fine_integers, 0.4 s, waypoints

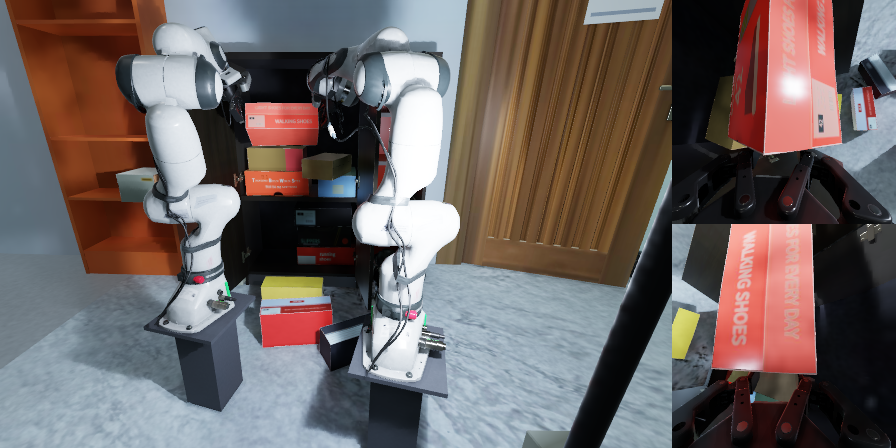R 589 109 893, 54 58 -61, 60 25 76, 57. L 476 398 888, 49 -15 -86, -84 -34 -42, 57. Camera -730 -333 921, 91 26 -33, 27 -96 1
58865,10933,89320,12980,23099,12616,5655,47604,39850,88828,-23237,16922,-7532,5711

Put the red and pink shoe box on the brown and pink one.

63616,17353,91267,11353,22284,14378,5611,55495,37231,91852,-21652,16538,-9346,5608
